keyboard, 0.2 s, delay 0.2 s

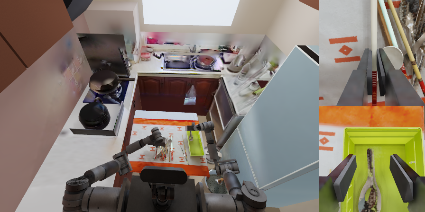R 305 1182 755, -1 87 50, 100 0 2, 36. L -18 1212 590, 4 100 7, 99 -3 -14, 4. Camera 1261, 0 75 66, 100 0 0

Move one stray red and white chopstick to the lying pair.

L> d52 f3 s2 q2 l5 x4
